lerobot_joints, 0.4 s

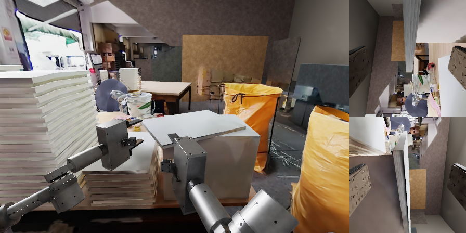R joints 147 -102 -123 -119 -25 86 -43, 507 10 327, 95 31 -2, 3 -4 100, 78. L joints 56 80 -58 -112 18 41 32, 669 146 314, 87 -50 0, 0 0 -100, 78. Torso joints 128. Base. Camera 69 2 579, 95 0 -32, 0 -100 0
{"right_j1.pos": 146.6, "right_j2.pos": -102.4, "right_j3.pos": -122.8, "right_j4.pos": -118.7, "right_j5.pos": -25.1, "right_j6.pos": 86.5, "right_j7.pos": -42.8, "right_grip.pos": 99, "left_j1.pos": 56.1, "left_j2.pos": 79.7, "left_j3.pos": -58.5, "left_j4.pos": -111.6, "left_j5.pos": 17.6, "left_j6.pos": 41.3, "left_j7.pos": 31.8, "left_grip.pos": 100, "t1.pos": 128.4, "forward.pos": 0.0, "left.pos": 0.0, "turn_left.pos": 0.0}

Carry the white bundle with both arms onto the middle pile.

{"right_j1.pos": 145.2, "right_j2.pos": -102.7, "right_j3.pos": -123.1, "right_j4.pos": -116.9, "right_j5.pos": -26.6, "right_j6.pos": 83.4, "right_j7.pos": -43.0, "right_grip.pos": 100, "left_j1.pos": 56.1, "left_j2.pos": 79.7, "left_j3.pos": -58.5, "left_j4.pos": -111.6, "left_j5.pos": 17.6, "left_j6.pos": 41.3, "left_j7.pos": 31.8, "left_grip.pos": 100, "t1.pos": 128.5, "forward.pos": -0.1, "left.pos": -0.2, "turn_left.pos": 0.0}
